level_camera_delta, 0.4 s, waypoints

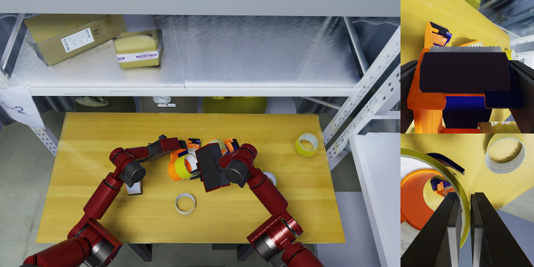R 3 1094 431, -58 81 5, 27 25 -93, 7. L -66 1113 551, 64 64 44, 70 -71 1, 58. Camera 1307, 2 88 48, 100 -2 0

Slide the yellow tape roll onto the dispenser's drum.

R494503498501501496493 L500500500500500500488
